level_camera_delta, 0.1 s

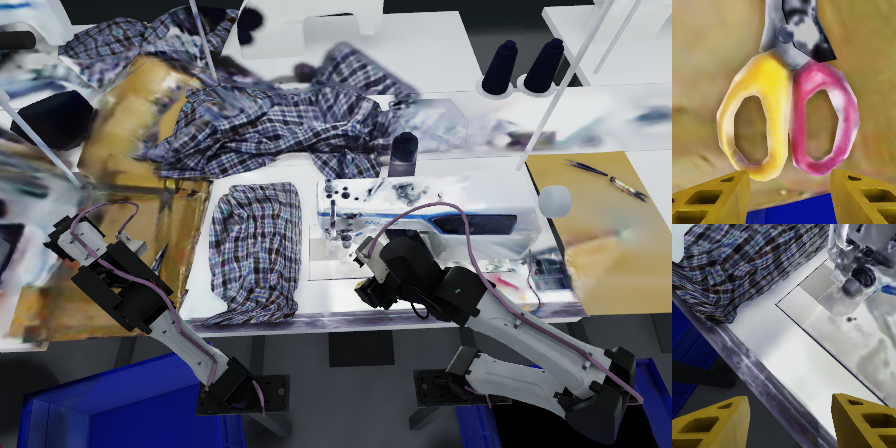R 52 762 358, -52 72 46, 65 -1 76, 42. L -537 901 409, 1 100 -2, 99 -1 -15, 43. Camera 976, -2 84 55, 100 2 0

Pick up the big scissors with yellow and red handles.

R500500500500500500499 L498523497501503501499
